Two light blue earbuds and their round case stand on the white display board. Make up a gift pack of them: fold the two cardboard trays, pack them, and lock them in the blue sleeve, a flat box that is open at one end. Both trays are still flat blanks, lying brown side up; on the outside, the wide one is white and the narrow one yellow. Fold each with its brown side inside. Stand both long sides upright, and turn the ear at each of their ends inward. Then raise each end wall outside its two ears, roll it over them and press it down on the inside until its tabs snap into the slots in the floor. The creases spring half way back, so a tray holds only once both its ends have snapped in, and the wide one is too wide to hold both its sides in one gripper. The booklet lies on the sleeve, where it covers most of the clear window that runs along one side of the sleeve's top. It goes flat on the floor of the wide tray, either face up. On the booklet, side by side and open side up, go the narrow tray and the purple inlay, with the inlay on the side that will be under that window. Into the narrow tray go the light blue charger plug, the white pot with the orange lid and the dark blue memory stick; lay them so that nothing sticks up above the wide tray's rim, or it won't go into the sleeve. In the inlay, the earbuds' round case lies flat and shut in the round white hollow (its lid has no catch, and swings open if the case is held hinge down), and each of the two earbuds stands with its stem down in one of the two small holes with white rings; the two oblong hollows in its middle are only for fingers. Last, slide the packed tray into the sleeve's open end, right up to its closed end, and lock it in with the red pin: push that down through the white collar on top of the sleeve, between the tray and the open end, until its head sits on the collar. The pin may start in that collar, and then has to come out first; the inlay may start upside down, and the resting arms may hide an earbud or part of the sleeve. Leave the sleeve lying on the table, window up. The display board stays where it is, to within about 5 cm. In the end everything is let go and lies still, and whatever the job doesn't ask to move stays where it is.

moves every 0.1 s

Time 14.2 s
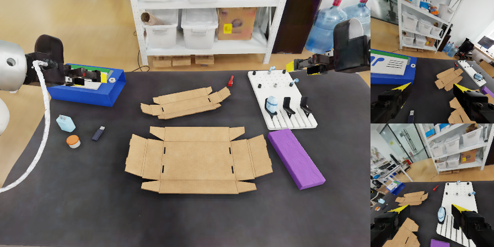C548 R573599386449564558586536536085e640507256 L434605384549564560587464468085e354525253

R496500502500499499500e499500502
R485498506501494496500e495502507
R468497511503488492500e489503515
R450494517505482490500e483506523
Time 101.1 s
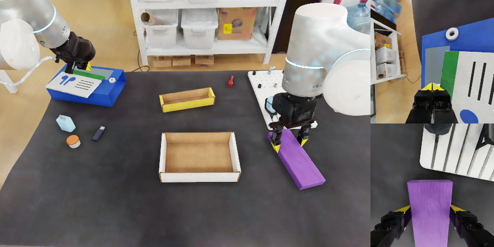C548 R573648356505597478597501524070e649543280 L406633437509591541482542411000e368567289

L491493487
L492483495
L491475490507500500540
L489470481514500498540
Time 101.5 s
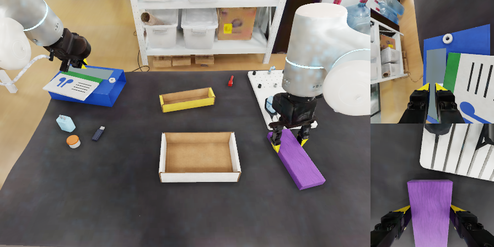C548 R573648356505597478597501524070e649543280 L405627434510589545483546413010e363563285

L485483475511500499530
L477498468509499499509
L479502465512500498500
L479506463510500499500
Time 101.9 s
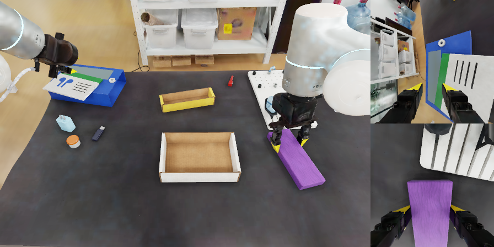C548 R573648356505597478597501524070e649543280 L401620424513577562485564425040e348559270

L477512461509499499500
L479509464510499498500
L481511465509500499500
L484511475505500500500
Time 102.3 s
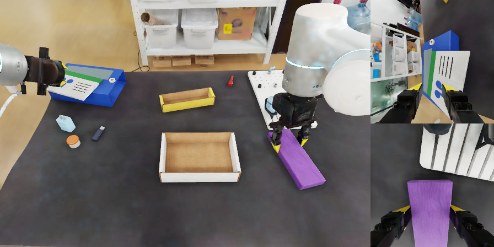C548 R573648356505597478597501524070e649543280 L396621414515567573486574434040e340557260

L488512481504499499500
L491509485505499499500
L492512485504500499500
L492512487503500499500
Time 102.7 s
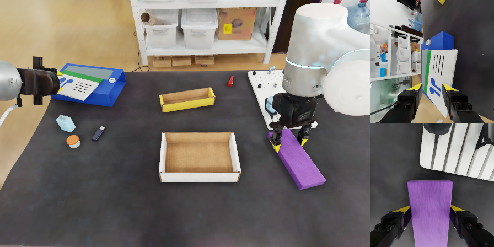C548 R573648356505597478597501524070e649543280 L394623408516562577488579440040e337558255

L492510489503499500500
L493508491503499500500
L494506493
L495506493501500499500
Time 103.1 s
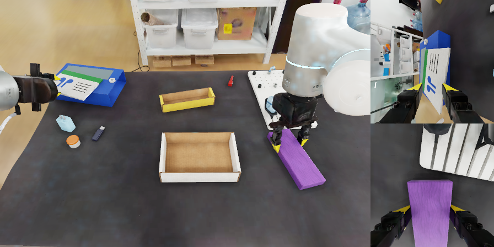C548 R573648356505597478597501524070e649543280 L392625405516558580488581443040e336559253

L495505493502500499500
L495506493
L496506495501499500500
L498503497
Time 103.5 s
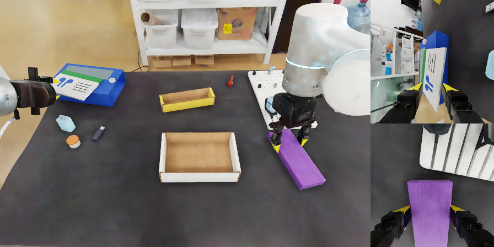C548 R573648356505597478597501524070e649543280 L391626403517556581489583445040e335560252

L498502498
hold
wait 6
R500491500 L501503503500505500500
R500482500 L503506505500509500500
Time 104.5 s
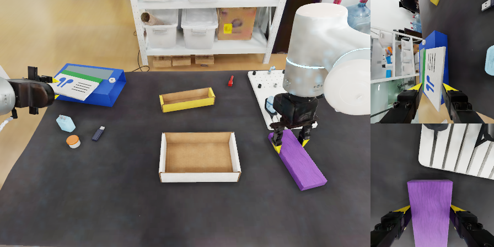C548 R574647355505597477597500524070e650542279 L391626404519556581484583446040e335563252

R500477503507495502490 L503512505499509497500
R500476505513490504490 L504516503499510497500
R503479498514488505490 L505515508500505497500
R505482494514487505490 L506517512499501497500
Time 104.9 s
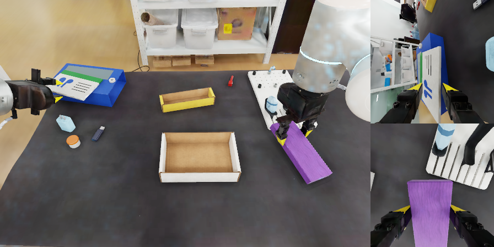C548 R574640357503600491594500535070e654539273 L392630406528556578480583448040e332575251

R506483494514487506490 L507516517
R505483493513488506490 L508513519
R506484494512488507490 L506504511500500499481
R506484494512488508490 L503496502500500499481
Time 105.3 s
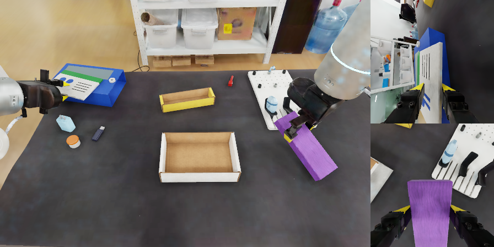C548 R575633357493599510586500552070e663536260 L395634411529556577480583448032e335581256

R507485495512489508490 L500483501500500500477
R507486495512489508490 L500474504500500500487
R507487495511488509490 L501468508501500500481
R507488495510488510490 L503469510501500500484
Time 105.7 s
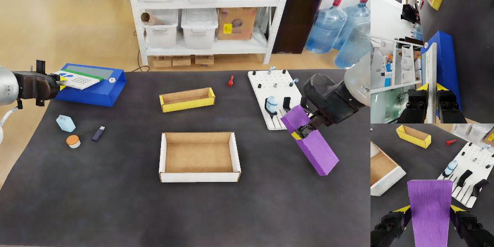C548 R576627356475593526573500568070e671535247 L395625412529556578481583448012e335576256

R508488496510489510490 L502481507500500500487
R507488496510490510490 L500491504500500501490
R506489496509490511490 L499500501500500501492
R506490497508489512490 L499502500499500500493
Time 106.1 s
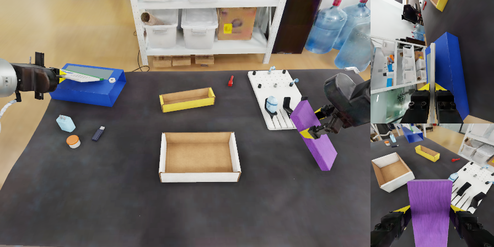C548 R578622355457584533560500580070e675536238 L396621414529555578480583448008e335574257

R506489498508489513490 L498503500499500500493
R504487499508489513490 L498503500
R502487499507489514490 L499503500
R501486501507489515490 L499503500
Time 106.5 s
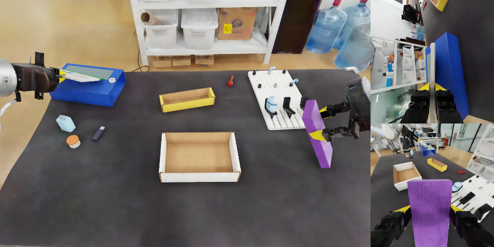C548 R580620354440574531546500589070e679539233 L396621414529556578481583448008e335574257

R502486502506490515490 L499503500
R503485503506490516490 L499503500
R504485505506490516490 L499503500
R505485506505490517490 L499503500
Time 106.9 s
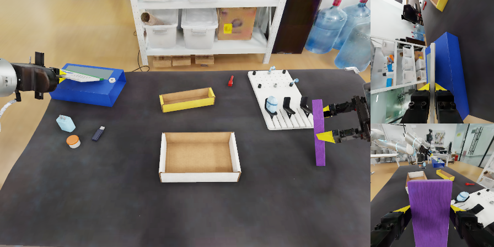C548 R581618352422559524529500596070e685553229 L396621414529556578480583448008e335574257

R506487506504490517490 L499503499
R508488507503491518490 L499503499
R508490507503491518490 L499503499
R509491507502490517490 L499503499
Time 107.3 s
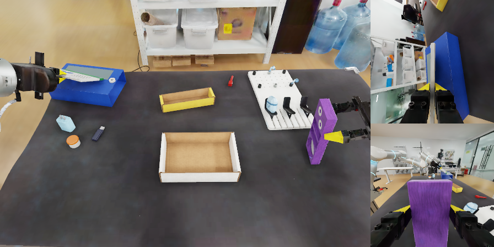C548 R582616350408537508509501600070e689574229 L396621414529556578480583448008e335574257

R509493507501490517490 L499502500
R509494509501491517490 L499502500
R507496510501496511490 L499502499
R504497510500500505490 L499502499
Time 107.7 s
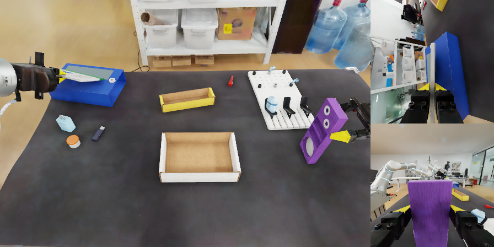C548 R584616351402522498498501600070e688587233 L396621414529556578480583448008e335574257

R500494504 L499502499
R499494502 L499502499
R499495502 L499502499
R499496501 L499502499
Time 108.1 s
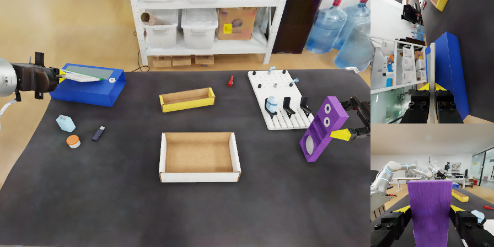C548 R584615352402521498498501600070e688588233 L396621414529556578480583448008e335574257

R500497501 L499502499
L499502499
L499502499
L499502499
L499502499
R500503500500500499490 L498488495
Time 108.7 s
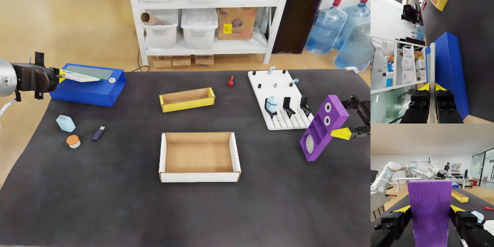C548 R584614352402520498498500600070e688588233 L396621414529556578480583448008e335574257

R500506500500500498490 L496474491
R500508500500500497490 L495464490
R499508499 L507463487502498500493
R500506499 L520467482502497500493
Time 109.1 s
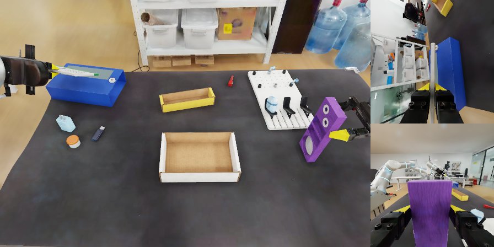C548 R584616352403522498498500600070e688588234 L394613410528557577483582446008e334566253

R500505499 L528472479
R500504500501500500514 L531479479502500502493
R500503500501500500514 L533486479502498501493
R500503499500500500510 L537491479
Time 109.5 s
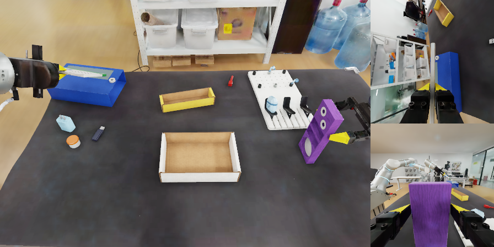C548 R584617352403522498498500600082e688588234 L406609401524557579485582445008e336553251

R501503500 L527490487
R501503500500500494500 L528490487502500501493
R500503500500500489500 L531493484501498500493
R499500498501500487500 L539491480501499501493
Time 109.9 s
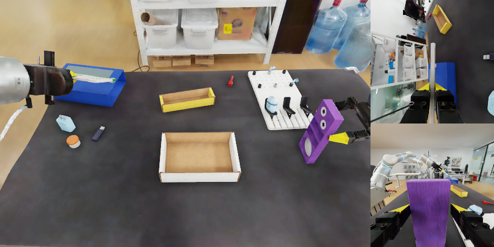C548 R585618353404529499499501600082e688585234 L414610396522557579486582445008e339546251

R498499498501499491500 L529488487
R499501497500499491500 L530488487
R500502499500500488500 L531492484502499500493
R500500499501500486500 L539493479501499501493
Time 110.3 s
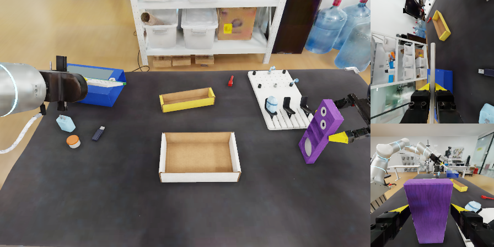C548 R585619353409542499499501600082e688577235 L423610390519557580488582444008e342540251

R499499498501499491500 L532488485
R499501498500499491500 L533487486502501500493
R501503499499500488500 L533492483
R499500499501499487500 L541491478502500500493
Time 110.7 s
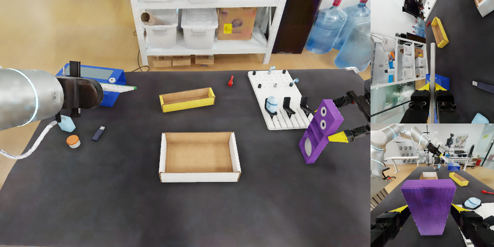C548 R585619353417556499499501600082e686569236 L434610383516557580490582444008e345535252

R499499499501499491500 L533489484
R499501498500500491500 L534488484502502500493
R501502499500500488500 L534492483501499500493
R500500498501499487500 L542492478
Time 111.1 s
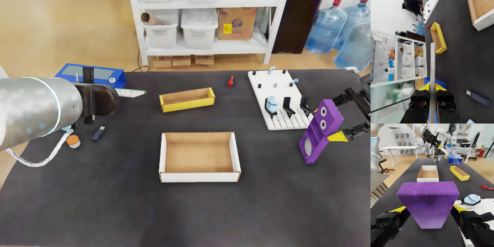C548 R585619353425566499499501600082e685563238 L442610378513557581491582443008e348532253

R499499499501499491500 L537489483502502500493
R500501498500499491500 L535491483
R501502499500500488500 L536494481501500499493
R500500499500500487500 L543494477501500499493
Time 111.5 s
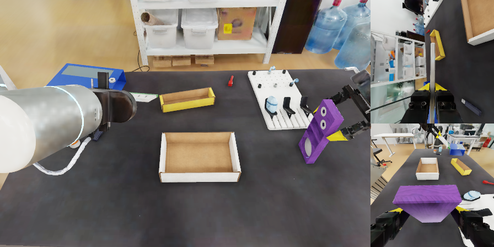C548 R585619353436577499500500600082e683556240 L454609371511557581493582443008e351530255

R499499498500499491500 L537492482
R500501499501499491500 L537492482502502500493
R501502500500500489500 L535495481501499500493
R499501498500499487500 L545494475
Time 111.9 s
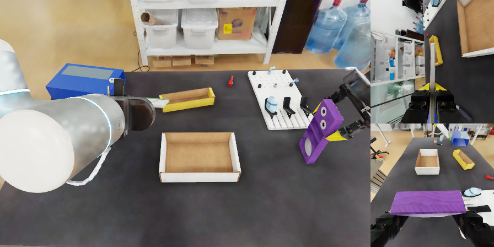C548 R585620352448585499500501600082e681552242 L464610365508557582494582443008e355529259

R499499499501499491500 L538493481501503499493
R500499499501499491500 L536494482501501499493
R502501499500500489500 L535496481
R500500500500499487500 L546494475501501499493
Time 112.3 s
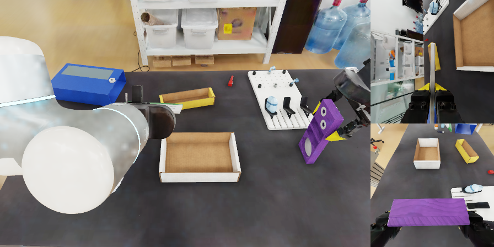C548 R585620352460592499499500600082e678548245 L474610359505557582496582443008e360529265

R499499500500499491500 L536494481
R499499500501499492500 L537494481501502500493
R502501500500500489500 L535496480501500500493
R500500499500500487500 L545495475501501499493
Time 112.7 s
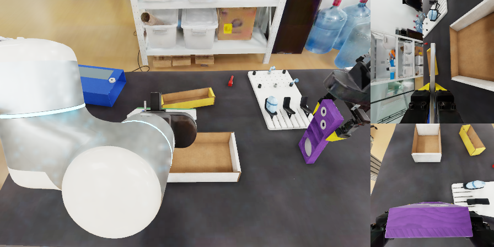C548 R586620352474596499499501600082e676546248 L484610353503557582497582443008e367529271

R498499500501499491500 L536495480
R498499500501499492500 L536497480501502499493
R501501499500500489500 L535502480501499499493
R499500500500499488500 L542503476
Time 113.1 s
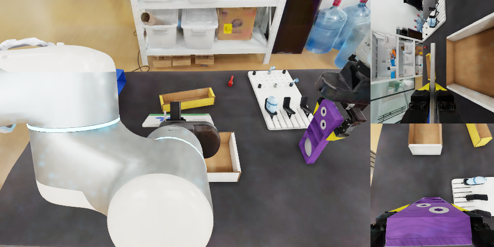C548 R586620352487599500499500600082e673543252 L494610347501556583499583444008e375529278

R496500500500499492500 L535502480
R497501500500499493500 L525507487500501500493
R500501500500500493500 L515512492
R499501500500500494500 L515514492
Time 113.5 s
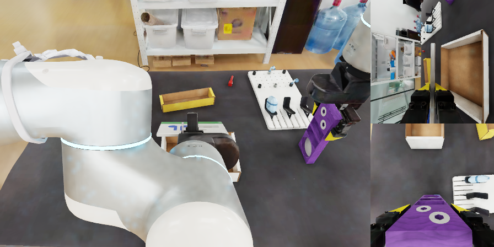C548 R586619352497600500499500600082e670542256 L501614343500556583499583444008e382531284

R499500500500500495500 L513512492500501499493
R499501500500500495500 L510510494
R499501500500499496500 L509508494500500500493
L507506495
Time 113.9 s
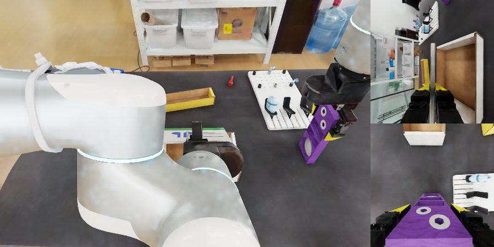C548 R585619352503600500499500600082e668541258 L503619342500556583499583444008e386533286

R500501500500500498500 L509503496
R501501500500500497500 L507502497
L506503497
R500500500500500498500 L505502497
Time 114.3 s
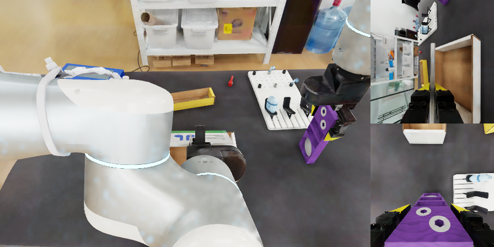C548 R585620352505600500498500600082e667541259 L504620341500556583499583444008e387534288

R502500500500500490500 L505500498
R501500500500500483500 L504498499
R495499501500499480500 L503497499
R495499501501499480500 L503497499
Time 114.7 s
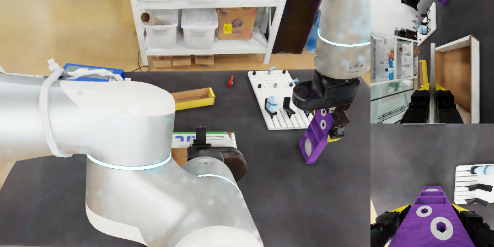C548 R587620352528596500500500600082e660540267 L505621341500556583499583444008e388535288

R494499502501499480500 L503497499
R495499501500499480500 L503497499
R495499502500499480500 L502498499
R495499502500499480500 L502499499
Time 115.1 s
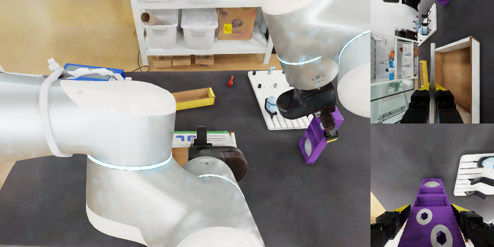C548 R588619352553585500500500600082e649538277 L505620341500556583499583444008e388534288

R495500502500499488476
R495500502500499496476
R500498502501500499486
R501498501501500499488
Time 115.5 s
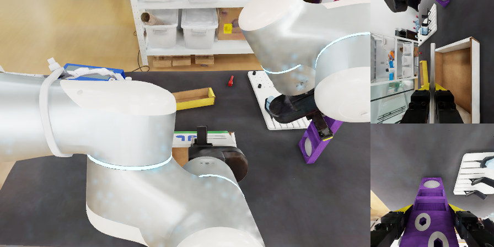C548 R586620352558581500499501600070e644538281 L505620341500556583499583444008e388534288

R501498501501500499488
R501498501501500500488
R501498501
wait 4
R500491500 L500514500
R500482500 L500528501
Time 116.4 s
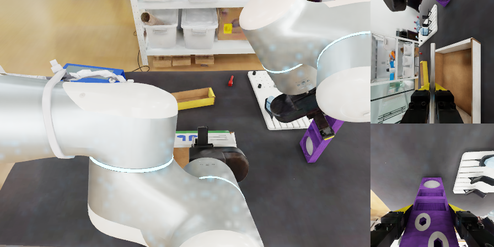C548 R587619352559581501499500600070e644537280 L506621341501555584500584445008e388535288

R502485501500500508490 L498540499
R504493502500500516490 L497543498
R509498500500501520490 L497529496491500501514
R508501499499502520490 L498516494485500501505
